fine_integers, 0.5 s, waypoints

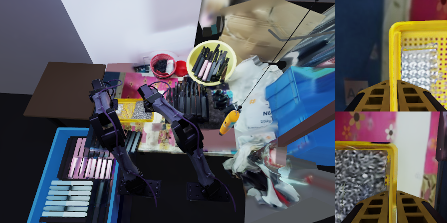R 437 142 60, 41 8 -91, 14 -99 -2, 4. L 412 382 63, 25 7 -97, 8 -100 -5, 4. Camera -86 27 1003, 47 3 -88, 6 -100 0
43670,14155,6024,-30164,-1993,-6494,432,41221,38192,6282,-30580,-1084,-3905,414

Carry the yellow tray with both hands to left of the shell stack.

45560,13535,4149,-30374,-1319,-7722,0,43634,37765,4389,-30761,-1007,-5331,0
